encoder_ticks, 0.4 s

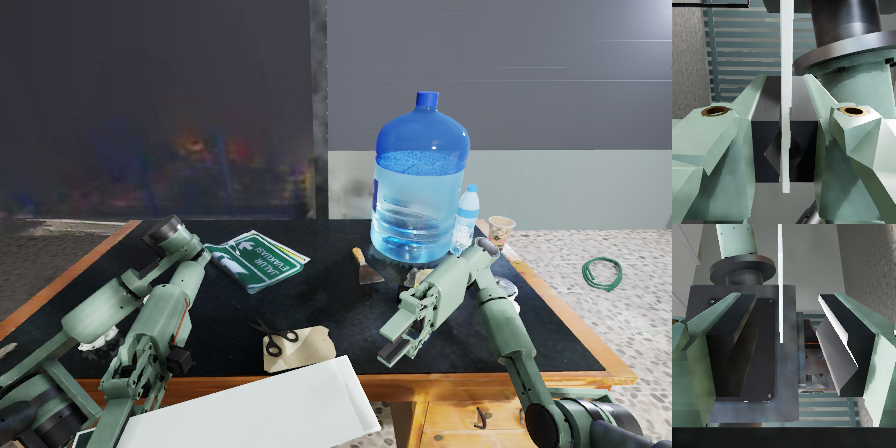R joints 147 -95 -69 -55 95 132 24, 414 -72 218, -73 68 -1, 0 -1 -100, 31. L joints 35 81 -62 -77 -148 121 -30, 275 229 225, -99 -13 0, 1 -1 100, 3. Torso joints 413. Base. Camera 97 -1 568, 89 1 -46, 2 -100 0
3719,962,1267,1428,3133,3548,2316,31,2452,2964,1340,1169,361,3428,1708,3,413,0,0,2048

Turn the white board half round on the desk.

3711,913,1201,1391,3145,3492,2325,34,2452,2964,1340,1169,361,3428,1708,0,413,0,0,2048
